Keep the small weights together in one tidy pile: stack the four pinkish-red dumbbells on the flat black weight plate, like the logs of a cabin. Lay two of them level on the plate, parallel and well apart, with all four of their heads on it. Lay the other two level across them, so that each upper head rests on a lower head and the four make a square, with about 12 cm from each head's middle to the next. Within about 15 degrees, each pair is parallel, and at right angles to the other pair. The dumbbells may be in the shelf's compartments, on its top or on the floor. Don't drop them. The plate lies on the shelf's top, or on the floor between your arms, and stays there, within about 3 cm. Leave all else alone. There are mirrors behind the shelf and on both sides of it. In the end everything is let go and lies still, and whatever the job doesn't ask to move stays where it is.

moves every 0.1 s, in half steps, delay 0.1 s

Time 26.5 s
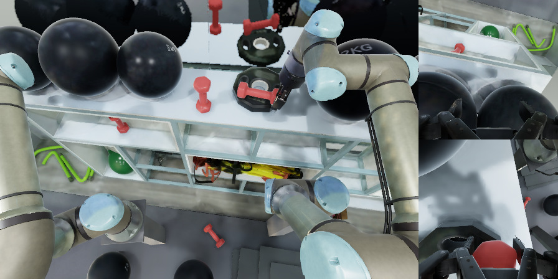C563 R554672376487599505460499408061 L348646379498588547400501494088

R492506503
R496504502
R496504502
R496506502
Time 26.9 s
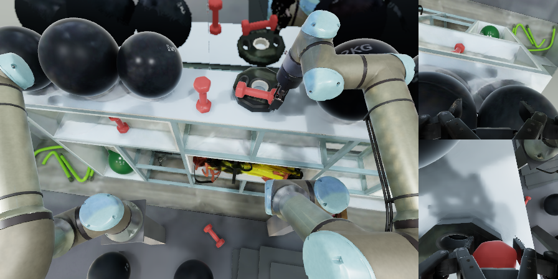C563 R552673376487599505460499408061 L348646379498588547400501494088

R496506502
R497504500
R499504499
R500506500
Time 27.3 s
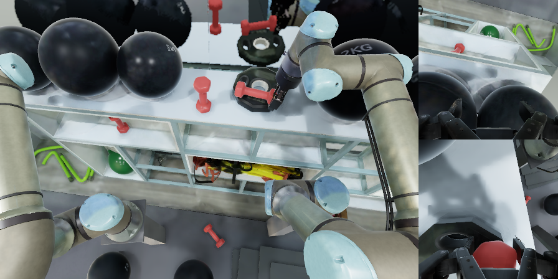C563 R552673376487599505460499408061 L348646379498588547400501494088

R500506500
R500504500
R500506500
R500506500
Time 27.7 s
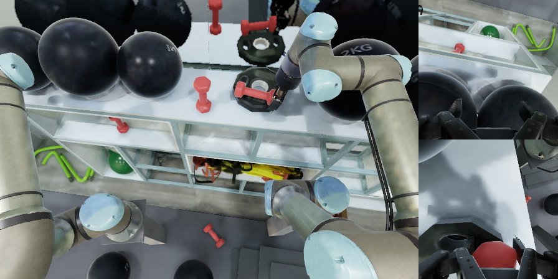C563 R552674376488599505460499408061 L348646379498588547400501494088

R500506500
R500504500
R500504500
R500506500
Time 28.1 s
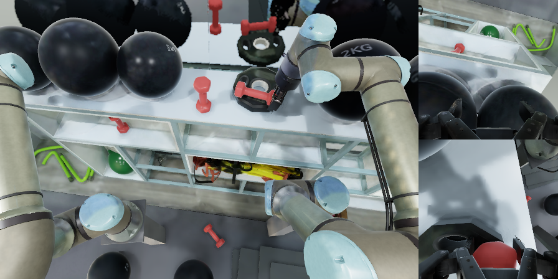C563 R552675376488599505460499408061 L348646379498588547400501494088

R500506500
R500500500
hold
hold
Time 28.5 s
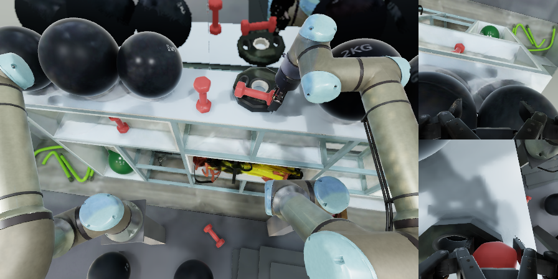C563 R552675376487599505460499408061 L348646379498588547400501494088

hold
hold
R500500500500500500526
R500500500500500500526
R500498500500500500526
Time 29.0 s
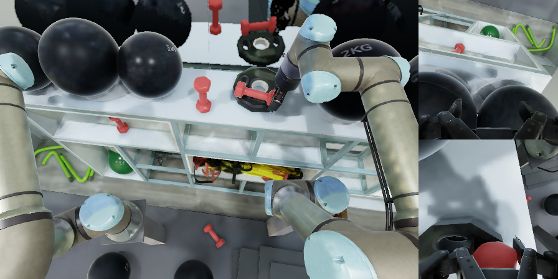C563 R552675376487599505460499408064 L348646379498588547400501494088

R500496500500500500520
R501484501500500500508
R503474500
R504456498
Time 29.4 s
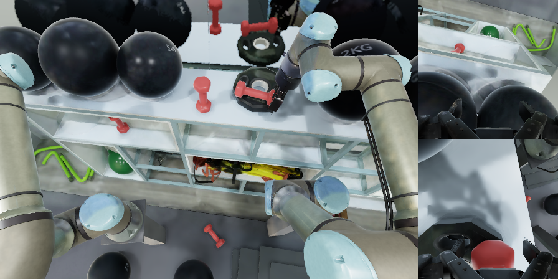C563 R552673377487599505460499408087 L348646379498588547400501494088

R503444497
R492426485501494499500
R482416469503488497500
R470410450503480494500
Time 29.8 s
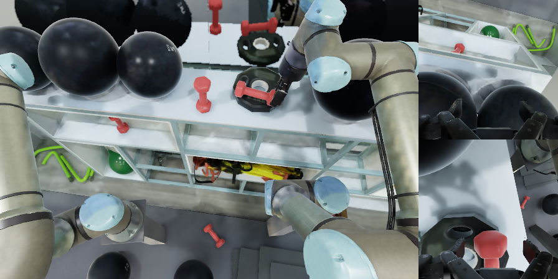C563 R551663375488599505462500408087 L348646379498588547400501494088

R464408442503476494500
R460410432503474494500
R461412428503472494500
R462414423503472494500
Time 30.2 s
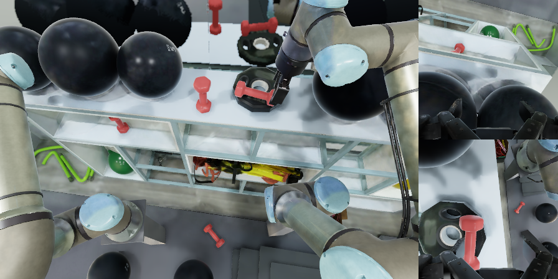C563 R545646364490599505476502403087 L348646379498588547400501494088

R465416423504470496500
R468420420504470496500
R471420417504470496500
R472420413504470496500
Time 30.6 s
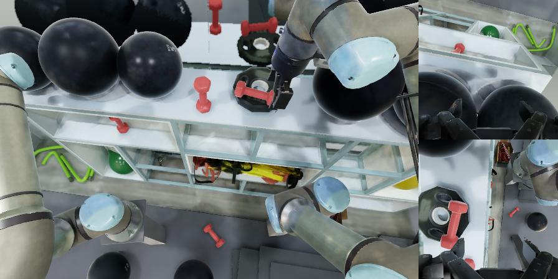C563 R538630350492600506495505400087 L348646379498588547400501494088

R475422413504468496500
R479424411506466497500
R483424410504466498500
R487426408503466500500
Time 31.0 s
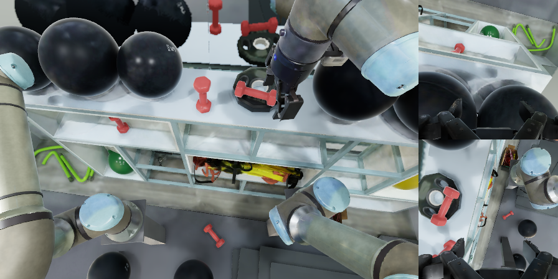C563 R534616334493599507515508402087 L348646379498588547400501494088

R490426408503466500500
R495428407504464498500
R497428407504464501500
R502438414503466500500
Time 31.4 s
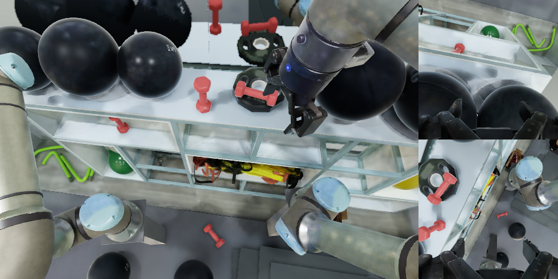C563 R532602317491599508537511408087 L348646379498588547400501494088

R503444421501468501500
R504468452500480500500
R502486480500492500500
hold
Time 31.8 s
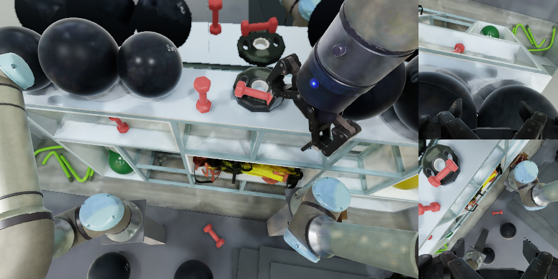C563 R532593304489599507552512415087 L348646379498588547400501494088

hold
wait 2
L497510500
L493540499503504497500
L486584495504508496500
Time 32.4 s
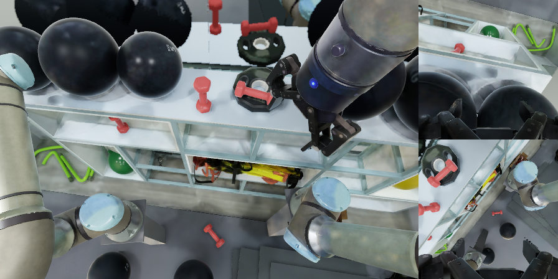C563 R532593304490599507552512415087 L348647379499588547400501494088

L481624485507510493500
L482650472508512491500
L487664458512514490500
L497666442515514492500
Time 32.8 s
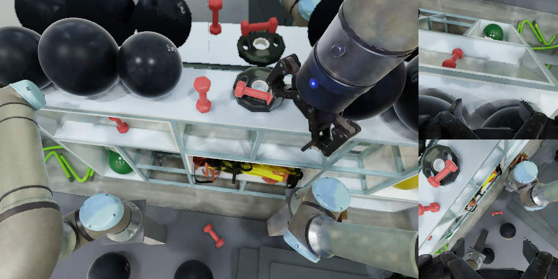C563 R533593304490599507552512415087 L345669376506586551400506501088

L509656429517512494500
L522638424518512495500
L528612430517510497500
L528582441513508498500
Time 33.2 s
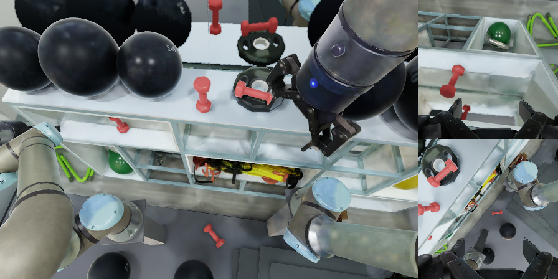C563 R533593304490599507552512415087 L347697364514579559401509510088

L520550461507504498500
L509522481
L501506496
hold
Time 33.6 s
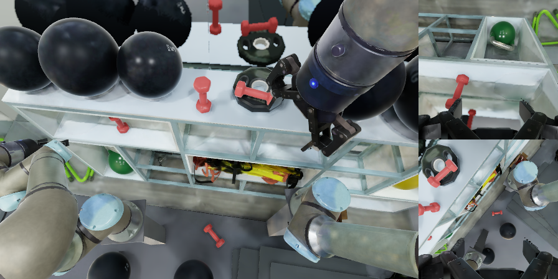C563 R533593304490599507552512415087 L350706357516576562401510513088

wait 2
L500502503
L502506513501502501500
L504514525504504501500
L505524538506506503500
L510530548507506501500
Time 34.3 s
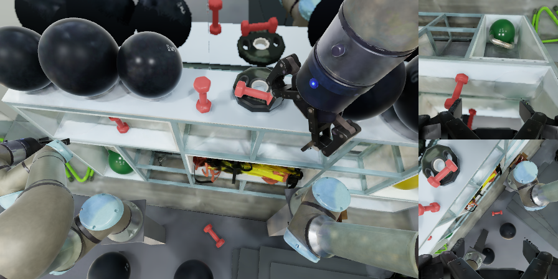C563 R533593304490599507552512415087 L351708361516575564402508516088

L516534556507508501500
L523540560510510501500
L530544561510512501500
L540548560510512501500
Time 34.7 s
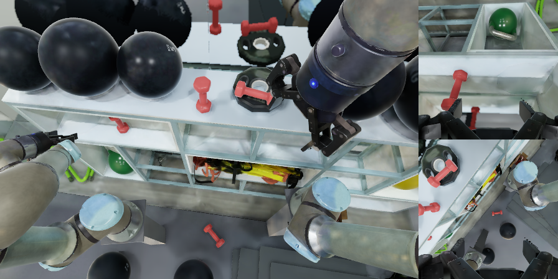C563 R533593304490599507552512415087 L353713371519572567402506521088

L547548558511514500500
L554548554513514501500
L559544548513514498500
L565542539511514500500
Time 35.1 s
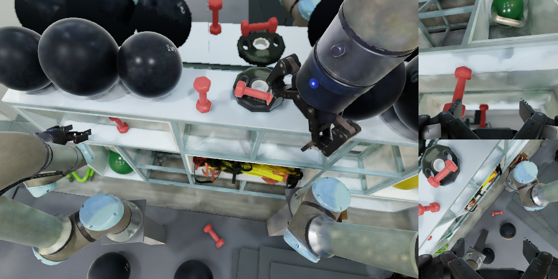C563 R533593304490599507552512415087 L362722381524567570405503530088

L566538532510514498500
L566534524511514500500
L564528517511512497500
L560524510510510498500
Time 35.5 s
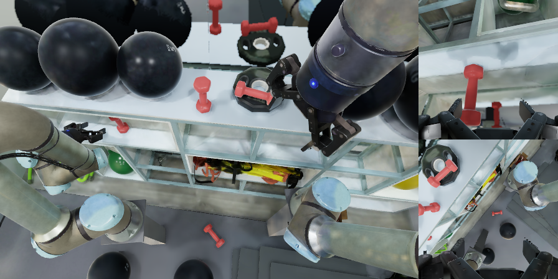C563 R533593304490599507552512415087 L373728387531561573407501538088

L553520506507510498500
L544516503506508497500
L533512500504506498500
L520506499
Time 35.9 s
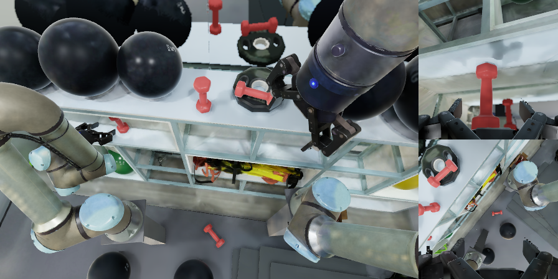C563 R533593304490599507552512415087 L383732388536557574410501543088

L508502500
hold
hold
hold
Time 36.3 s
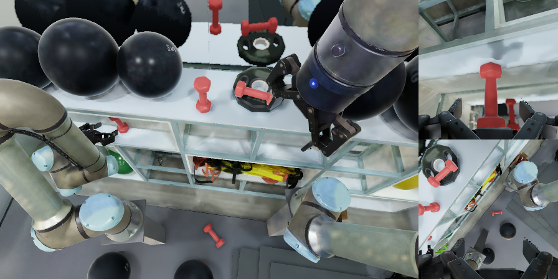C563 R533593304490599507552512415087 L384732388536557574410500544088

hold
L503508508501504499462
L506514520501508499462
L508516527501510499464
L509516525500510500481
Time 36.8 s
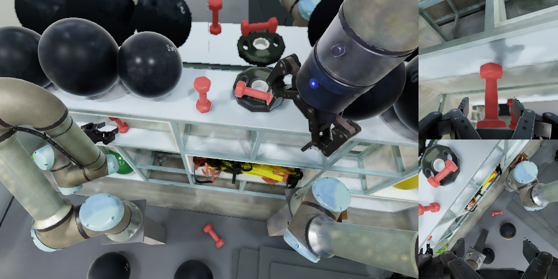C563 R533593304490599507552512415087 L385734390539556573412501547062

L511516524501508501500
L512518525501508501500
L511516527501506501500
L511516527500506500500
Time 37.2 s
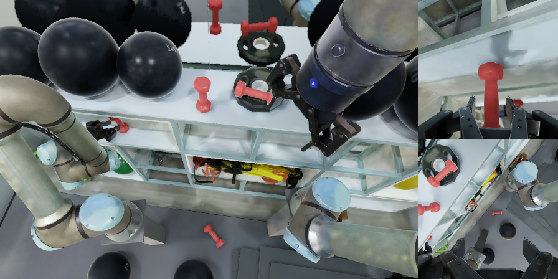C563 R533593304490599507552512415087 L387737395542556571414500551050

L513516524
L515518522
L512514517
L507510513
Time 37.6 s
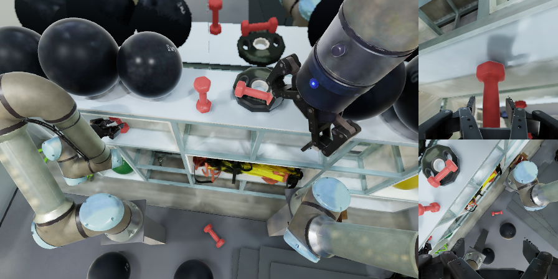C563 R533593304490599507552512415087 L389740399544556570415500553050

L505508510
L503504506500500500490
L500500503500500500490
L500498500500500500484
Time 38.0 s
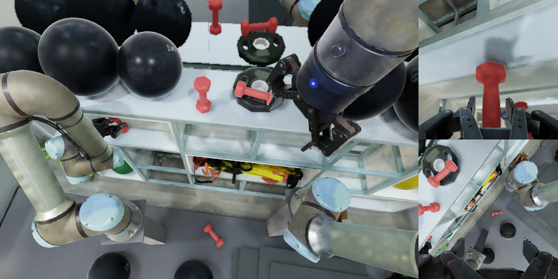C563 R533593304490599507552512415087 L390741400544556570415500553045

L499498501500500500493
L500496500500500500460
L500496500500500500466
L500496500501500501468
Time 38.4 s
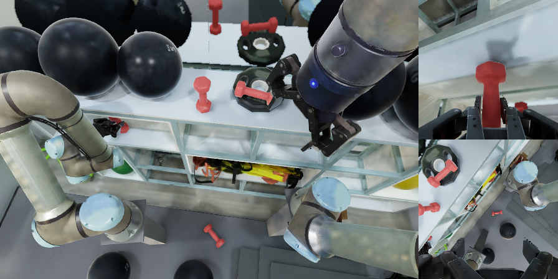C563 R533593304490599507552512415087 L390741400544556570415500553029

L499496501501500501473
L497490497500500500473
L496484493500500500473
L492472485
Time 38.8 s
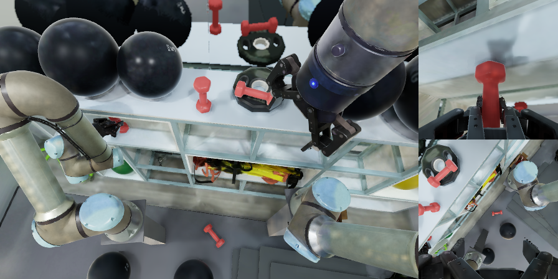C563 R533593304490599507552512415087 L390740400544556570415500553027

L488468481
L482462472
L479462467
L487474476
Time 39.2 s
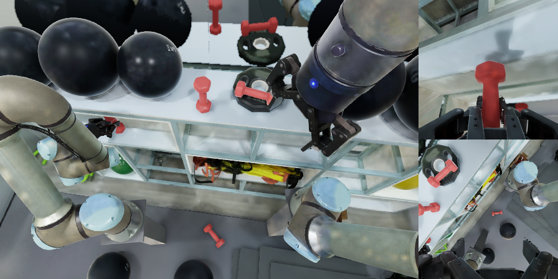C563 R533593304490599507552512415087 L387734396543556570415500553027

L495488490
hold
hold
L498484479499502499490
L497470456497504500490
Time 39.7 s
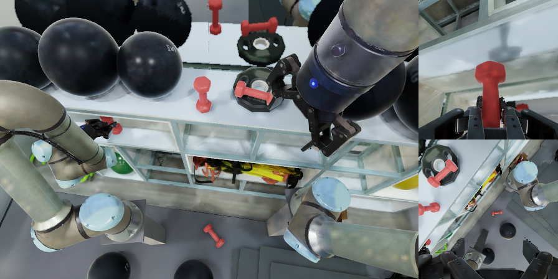C563 R533593304490599507552512415087 L386732394544556570415500553027

L497448428496504502490
L499442417496504502490
L502436414
L505442419499504501490
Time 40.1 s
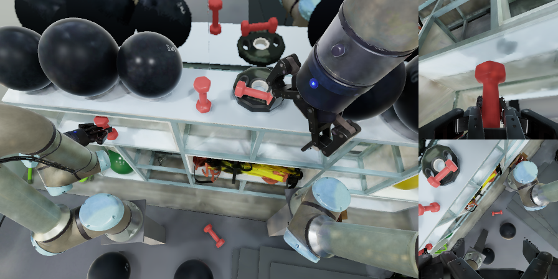C563 R533593304490599507552512415087 L386723381545558568416501555027

L515446429
L519448436500506500490
L537442447501508499490
L548432455501512499490
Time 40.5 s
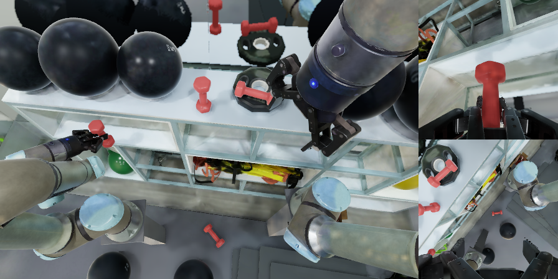C563 R533593304490599507552512415087 L389713368547559566418501557027

L568420468503518500490
L579412478501522499490
L585406489501524501490
L585404492499524501490
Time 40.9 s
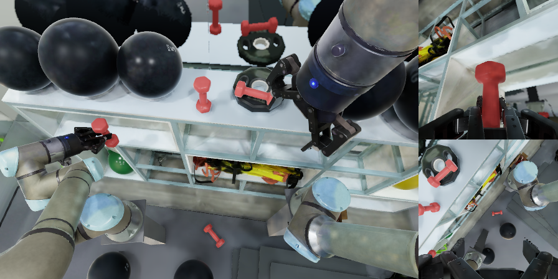C563 R533593304490599507552512415087 L403696362556558560426501568027

L582404495499524504490
L580404493497524503490
L578404494499524504490
L575402494499524504490
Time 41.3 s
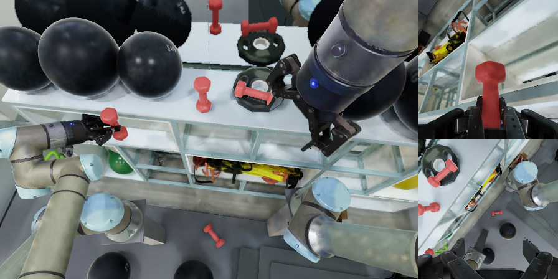C563 R533593304490599507552512415087 L416681361562560551436501577027

L573400495500524506490
L573400495499522507490
L574400498500522508490
L575400499499522510490
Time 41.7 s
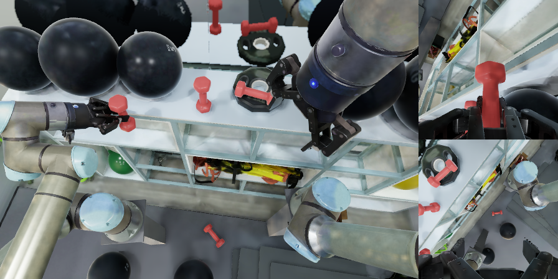C563 R533593304490599507552512415087 L430663360567562541449499586027

L575400502500522508490
L578402502499522510490
L578404505502520510490
L581406505502520513490
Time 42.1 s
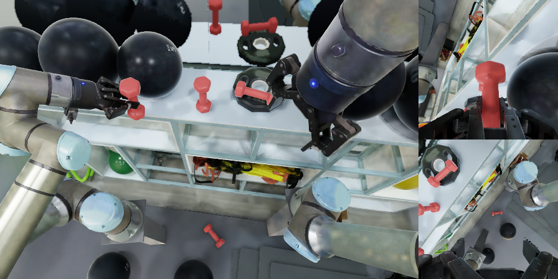C563 R533593304490599507552512415087 L444645360568566531461496592027

L581410508503518511490
L584410508505518513490
L578420508505514510490
L574428506505512510490
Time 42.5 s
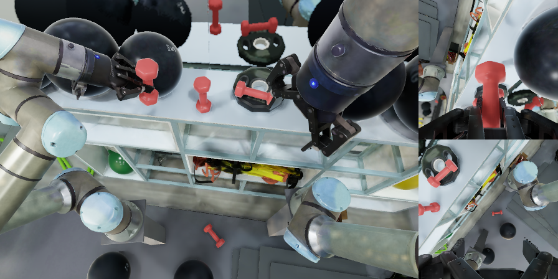C563 R533593304490599507552512415087 L459628361566571525473491596027

L543462504503506506490
L518484501
hold
hold
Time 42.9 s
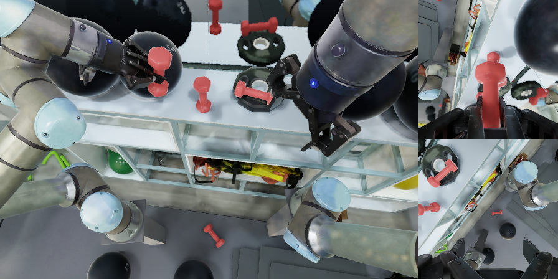C563 R533593304490599507552512415087 L466621362565573523477489597027

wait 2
L504500507500500503490
L515502522497500509490
L531508543496498518490
L547514564495498528490
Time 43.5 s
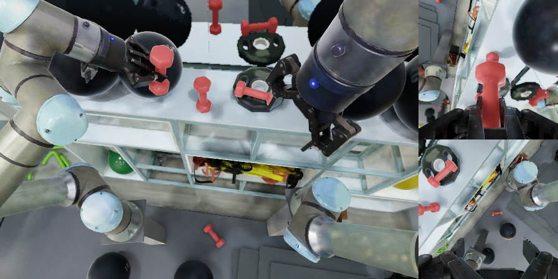C563 R533593304490599507552512415087 L468621364562575523477489597027

L565522580498498537490
L582530594498500545490
L598542601500502552490
L612552603502504557490
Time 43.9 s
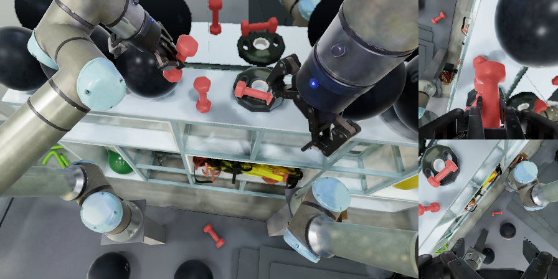C563 R533593304490599507552512415087 L480626379542588523480485597027

L623564600506506561490
L633572595510510562490
L640578585512512563490
L642584574515516563490
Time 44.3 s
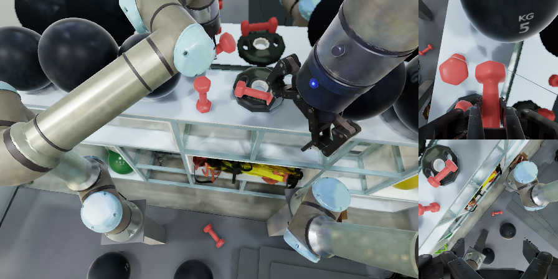C563 R533593304490599507552512415087 L503637397507596526492475596027

L643586561517518560490
L637586547519520556490
L630584535517520549490
L614576522517520543490
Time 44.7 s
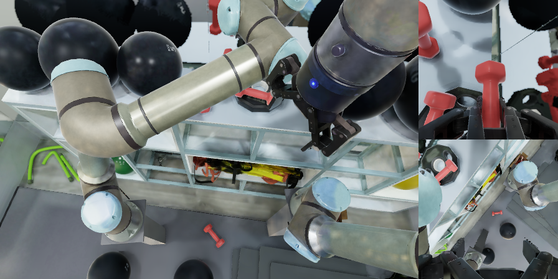C563 R533593304490599507552512415087 L529652408475590537514466593027

L595566516514518535490
L571550509511514527490
L545532504506508517490
L518514501503504508490
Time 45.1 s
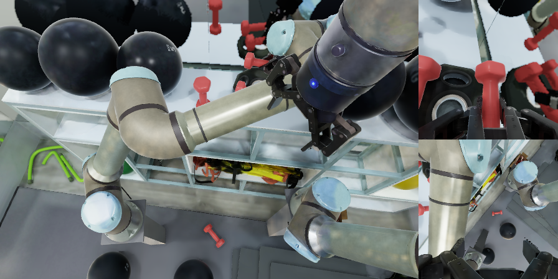C563 R533593304490599507552512415087 L546664410461579548532463587027

L504504501
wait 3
L497506500
L496512502
L493516502503502500490
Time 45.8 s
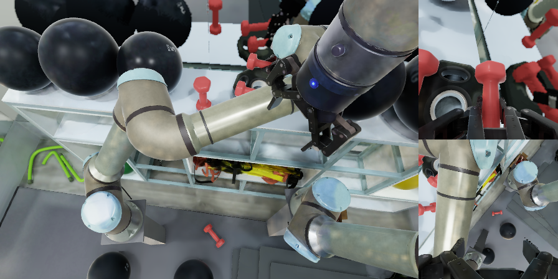C563 R533593304490599507552512415087 L547665410461578548532463587027

L493512502
L494514500
L500514500
L500510500
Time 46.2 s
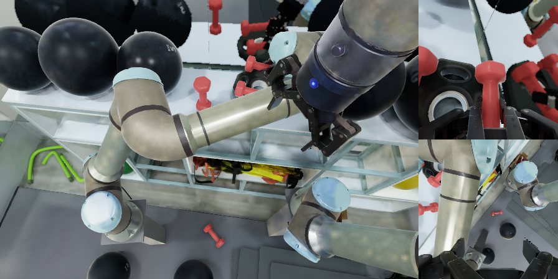C563 R533593304490599507552512415087 L546668411461578549533462586027

L500506500
L499506499
L499506499
L499506499
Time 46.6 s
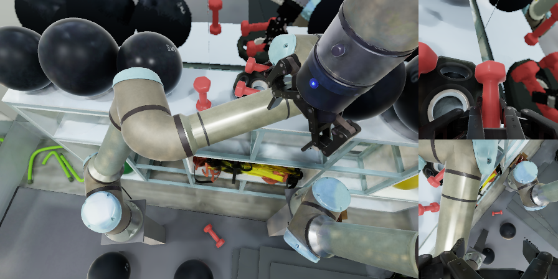C563 R533593304490599507552512415087 L546670411461578550533462586027

L499508499
L500500500
hold
hold
